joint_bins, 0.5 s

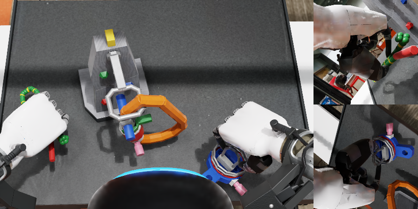R joints -34 -93 50 -29 -14 -3 13, 245 -141 122, -6 9 -99, 75 66 2, 35, tips 5 75 184, -5 127 180, -14 82 116, -32 84 115, -51 89 116. L joints -17 80 -42 -8 63 -1 13, 320 198 80, 46 7 -89, -53 82 -21, 18, tips -3 -81 182, -12 -117 177, -21 -81 116, -38 -83 114, -56 -87 113. Camera 2 17 861, 42 -3 -91, -1 -100 3

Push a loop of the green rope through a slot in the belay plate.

128 129 123 148 183 111 134 27 128 128 128 128 128 128 128 128 128 128 128 128 128 128 128 146 152 151 102 39 130 106 22 128 128 128 128 128 128 128 128 128 128 128 128 128 128 128
